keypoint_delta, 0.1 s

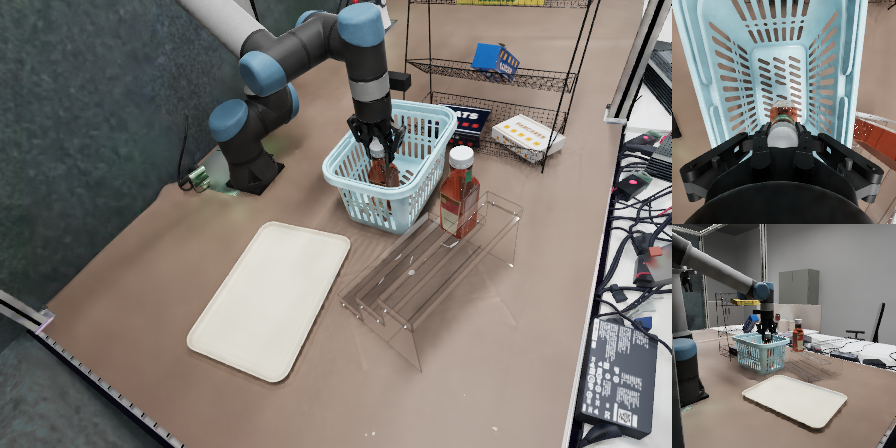R -9 536 685, 0 100 0, 81 0 -59, 38. Camera 724, -15 73 67, 98 20 0

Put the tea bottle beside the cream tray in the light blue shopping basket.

R500508500530500478470500522
